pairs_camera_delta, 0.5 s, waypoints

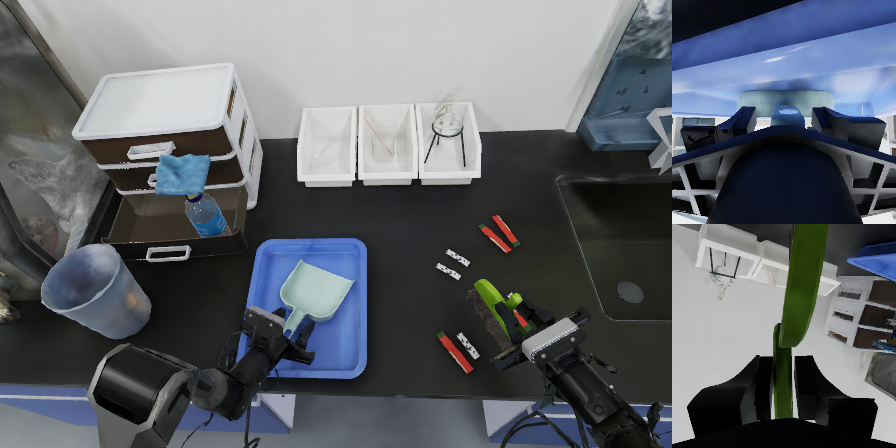R 291 137 679, -37 -63 68, -86 50 -1, 16. L -88 206 863, 43 -40 81, -89 -31 32, 56. Camera 852, -9 -58 -81

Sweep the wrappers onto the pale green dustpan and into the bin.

R: position x=+0 y=+0 z=+0 rotation rx=+0.0 ry=+0.0 rz=-0.1 grip=-6 | L: position x=-1 y=+7 z=+5 rotation rx=-1.5 ry=-0.1 rz=+0.2 grip=-1
